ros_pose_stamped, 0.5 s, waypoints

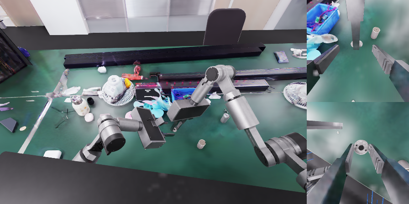R 479 -48 134, -17 29 -94, 48 -81 -34, 25. L 461 -18 151, 38 -64 -67, -86 -50 0, 59. Base. Head 8 52. Camera 144 8 740, 61 8 -78, 13 -99 0
right_pose: {position: {x: 0.4785, y: -0.0475, z: 0.1342}, orientation: {x: -0.951, y: -0.257, z: 0.043, w: 0.165}}
right_gripper: {position: 0.0255}
left_pose: {position: {x: 0.4611, y: -0.0178, z: 0.1515}, orientation: {x: 0.792, y: -0.455, z: 0.353, w: 0.202}}
left_gripper: {position: 0.0585}
base: {forward: 0.0000, left: 0.0000, turn_left: 0.000}
head: {pan: 0.138, tilt: 0.905}

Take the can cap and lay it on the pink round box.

right_pose: {position: {x: 0.4786, y: -0.0477, z: 0.1342}, orientation: {x: -0.951, y: -0.257, z: 0.043, w: 0.165}}
right_gripper: {position: 0.0147}
left_pose: {position: {x: 0.4634, y: -0.0255, z: 0.1439}, orientation: {x: 0.793, y: -0.456, z: 0.351, w: 0.201}}
left_gripper: {position: 0.0469}
head: {pan: 0.138, tilt: 0.904}
